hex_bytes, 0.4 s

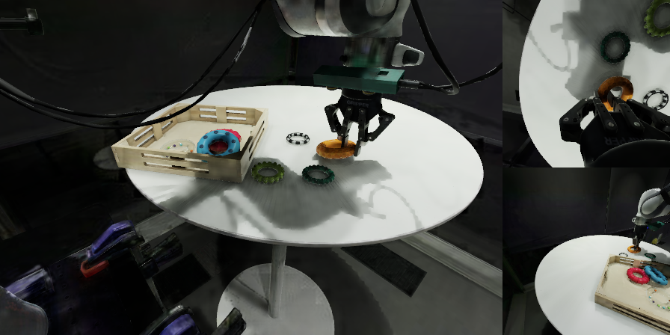R 214 260 492, -1 100 -5, -77 2 63, 26. Camera 291, -1 53 85, 100 2 0

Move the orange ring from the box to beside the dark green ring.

7FC7FE7FE7FD7FD7F6FFE
